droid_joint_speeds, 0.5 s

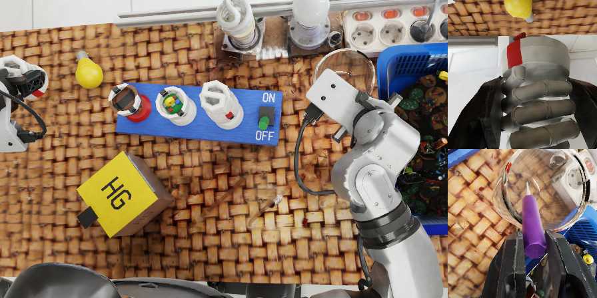R joints -38 -71 9 -14 2 63 69, 320 -265 148, 47 12 -87, 73 -61 31, 17. L joints -143 79 -125 14 39 -57 -28, 352 242 220, 56 5 -83, -5 100 3, 52. Camera 145 -202 853, 15 19 -97, 4 -98 -18

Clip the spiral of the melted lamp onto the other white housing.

[-0.02, 0.01, 0.02, 0.00, -0.01, 0.00, 0.00, 0.62, 0.00, 0.00, 0.00, 0.00, 0.00, 0.00, 0.00, 0.49]
